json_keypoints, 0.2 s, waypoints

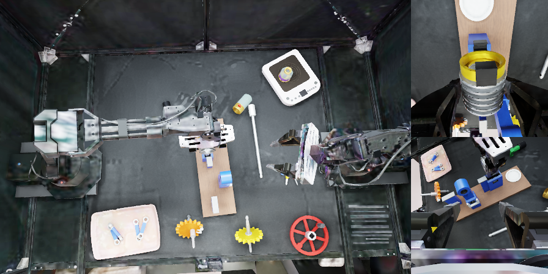R -24 -158 261, 5 73 -68, 93 -29 -24, 55. L 35 13 145, -2 -1 -100, 9 -100 0, 48. Camera -158 24 1053, 23 -1 -97, -4 -100 0
{"right": {"points": [-29.4, -245.3, 343.3, -58.3, -147.3, 270.1, 11.1, -168.6, 252.3]}, "left": {"points": [37.4, 13.8, 265.2, 38.1, -20.6, 145.4, 31.9, 46.6, 145.1]}}

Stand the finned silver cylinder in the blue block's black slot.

{"right": {"points": [-29.4, -245.1, 343.5, -58.5, -147.4, 270.0, 11.1, -168.7, 252.3]}, "left": {"points": [37.4, 12.9, 262.7, 36.0, 0.0, 142.8, 33.8, 24.3, 142.7]}}
